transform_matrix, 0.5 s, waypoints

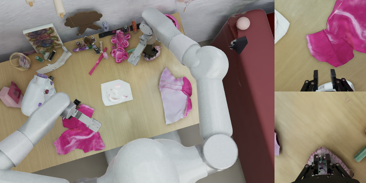R 468 -157 39, -29 11 -95, 73 67 -14, 14. L 313 228 125, 0 0 -100, -66 75 0, 24. Camera 149 -8 1484, 12 -3 -99, -30 -95 0
right matrix: -0.619 0.731 -0.287 0.468 0.737 0.667 0.111 -0.157 0.273 -0.143 -0.952 0.039; gripper: 0.014
left matrix: -0.753 -0.658 0.002 0.313 -0.658 0.753 -0.001 0.228 -0.001 -0.002 -1.000 0.125; gripper: 0.024

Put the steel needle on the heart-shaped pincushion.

right matrix: -0.616 0.734 -0.286 0.452 0.739 0.664 0.112 -0.174 0.273 -0.142 -0.952 0.128; gripper: 0.050
left matrix: -0.754 -0.657 0.002 0.313 -0.657 0.754 0.001 0.228 -0.002 -0.001 -1.000 0.125
